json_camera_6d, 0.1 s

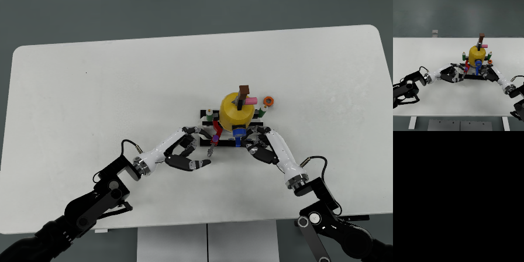R 112 22 886, -95 -28 12, 31 -88 37, 0, tips -41 136 183, -46 161 203, -49 122 152, -69 128 142, -89 134 133. L 28 45 874, 100 3 -9, 7 -90 44, 57, tips 37 85 198, 40 173 210, 44 111 155, 65 115 148, 87 119 142. Camera 959, 0 -30 -95
{"right": {"position": [0.112, 0.022, 0.886], "rotation": [0.003, -0.386, -0.922, 0.306, -0.878, 0.369], "gripper": 0.000, "thumb": [-0.041, 0.136, 0.183], "index": [-0.046, 0.161, 0.203], "middle": [-0.049, 0.122, 0.152], "ring": [-0.069, 0.128, 0.142], "little": [-0.089, 0.134, 0.133]}, "left": {"position": [0.028, 0.045, 0.874], "rotation": [0.066, 0.441, 0.895, 0.067, -0.897, 0.437], "gripper": 0.057, "thumb": [0.037, 0.085, 0.198], "index": [0.040, 0.173, 0.210], "middle": [0.044, 0.111, 0.155], "ring": [0.065, 0.115, 0.148], "little": [0.087, 0.119, 0.142]}}

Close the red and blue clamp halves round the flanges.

{"right": {"position": [0.107, 0.025, 0.887], "rotation": [0.004, -0.397, -0.918, 0.321, -0.869, 0.377], "gripper": 0.000, "thumb": [-0.041, 0.136, 0.183], "index": [-0.046, 0.160, 0.203], "middle": [-0.049, 0.122, 0.151], "ring": [-0.069, 0.128, 0.142], "little": [-0.089, 0.134, 0.133]}, "left": {"position": [0.038, 0.048, 0.870], "rotation": [0.078, 0.440, 0.895, 0.042, -0.898, 0.438], "gripper": 0.063, "thumb": [0.037, 0.085, 0.198], "index": [0.040, 0.173, 0.210], "middle": [0.044, 0.111, 0.155], "ring": [0.065, 0.115, 0.148], "little": [0.087, 0.119, 0.142]}}
